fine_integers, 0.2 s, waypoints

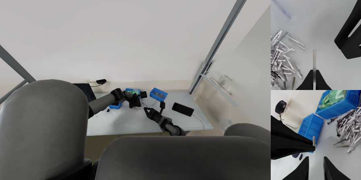R 429 -15 117, 75 63 -22, 22 -54 -81, 16. L 462 29 112, 5 -56 -82, -100 -8 0, 3. Base. Camera 65 59 686, 70 0 -71, 0 -100 0
42932,-1464,11705,-18977,2711,-10285,1647,46201,2854,11243,19662,-18083,6123,261,0,0,0

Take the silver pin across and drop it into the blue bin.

43183,-1488,11730,-19034,2766,-10362,1712,46201,2854,11243,19792,-18116,5985,110,-1,0,1
